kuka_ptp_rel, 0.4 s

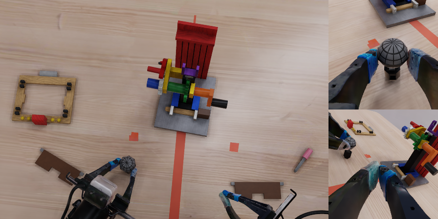R joints -8 47 -58 70 10 -13 62, 164 -89 135, 59 81 -1, 76 -55 35, 0. L joints 7 -31 57 61 -34 13 -47, 218 101 50, 87 -43 -24, -45 -89 -5, 32. Camera 45 9 909, 33 3 -94, 9 -100 0

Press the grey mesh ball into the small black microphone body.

L: PTP_REL {A1 0.06, A2 -0.18, A3 -0.08, A4 0.43, A5 0.03, A6 0.07, A7 0.38}
L: GRIP(0.0)
